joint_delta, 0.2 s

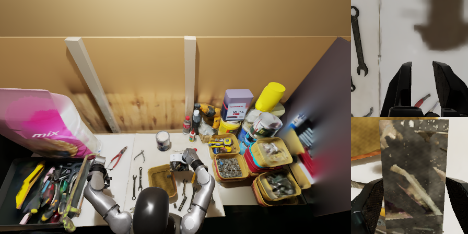R joints -101 -46 103 32 50 15 63, 340 -90 122, -3 34 -94, 100 6 -1, 62. L joints -115 73 -133 38 85 -83 35, 206 336 132, -18 -4 -98, -18 98 -1, 22. Camera -50 -61 1051, 66 0 -75, 3 -100 2

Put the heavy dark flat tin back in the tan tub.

R489509505434470454504487 L500500500500500500500499
